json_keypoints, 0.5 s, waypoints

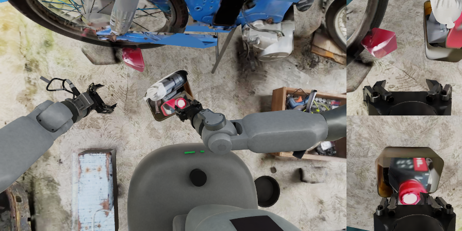R 387 65 237, 39 20 -90, -46 89 0, 44. L 425 352 177, 37 -36 -86, -81 -57 -11, 86. Camera 298 201 1021, 5 -13 -99, 0 -99 13
{"right": {"points": [339.2, 40.7, 344.2, 401.6, 36.6, 236.8, 371.6, 93.6, 236.6]}, "left": {"points": [381.1, 395.3, 279.9, 382.1, 321.4, 171.5, 468.3, 382.0, 182.8]}}

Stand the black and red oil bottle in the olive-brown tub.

{"right": {"points": [337.5, 38.5, 339.7, 389.1, 53.6, 231.9, 379.8, 71.3, 231.8]}, "left": {"points": [380.9, 395.3, 279.8, 381.6, 321.1, 171.4, 468.5, 382.2, 182.8]}}
